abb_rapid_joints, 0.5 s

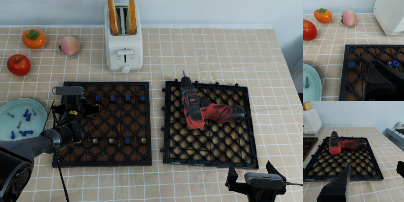R joints -3 0 1 -15 26 11, 168 -331 136, 91 -15 -38, -14 -99 6, 100. L joints -24 110 -48 -45 -28 26, 442 174 61, 82 0 -58, -2 -100 -2, 12. Camera -3 13 863, 47 -9 -88, -7 -100 7
T_ROB_R: MoveAbsJ [-2.7,0.5,1.1,-14.5,25.7,11.2], vmax, fine, tool0;
T_ROB_R: g_MoveTo 99.8;
T_ROB_L: MoveAbsJ [-23.8,110.2,-48.1,-45.0,-28.3,25.7], vmax, fine, tool0;
T_ROB_L: g_MoveTo 11.5;

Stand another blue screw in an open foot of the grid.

T_ROB_L: MoveAbsJ [-24.4,109.8,-49.4,-45.6,-28.8,26.2], vmax, fine, tool0;
T_ROB_L: g_MoveTo 8.9;
